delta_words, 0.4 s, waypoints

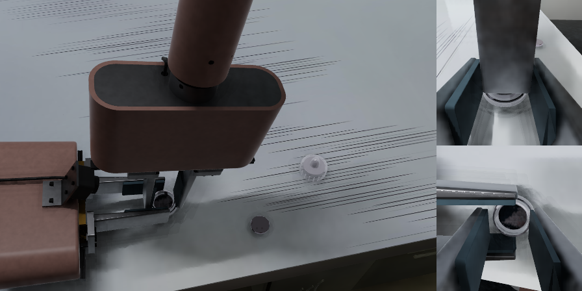R -54 396 218, -23 97 -4, 95 23 19, 24. L -66 408 217, 96 21 19, 20 -1 -98, 28. Camera 433, 0 82 57, 100 0 0

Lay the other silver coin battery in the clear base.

R right 9 up 18 away 1 tipaway 0 open 19 L left 2 up 1 away 2 tipaway 0 close 3
